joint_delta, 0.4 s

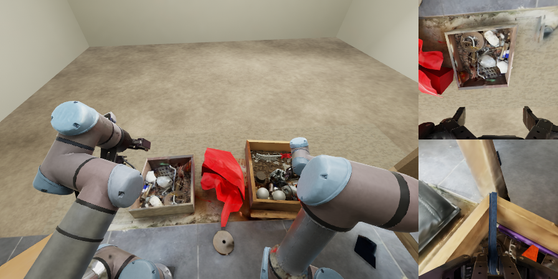R joints 70 -75 119 -119 -118 -46, 408 -434 51, -37 -36 -86, -54 83 -12, 14. L joints 73 -126 111 -102 -81 -16, 375 370 423, 48 1 -88, -3 100 0, 87. Camera -47 60 922, 69 4 -72, 4 -100 -2

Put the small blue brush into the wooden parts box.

R503461471570501503486
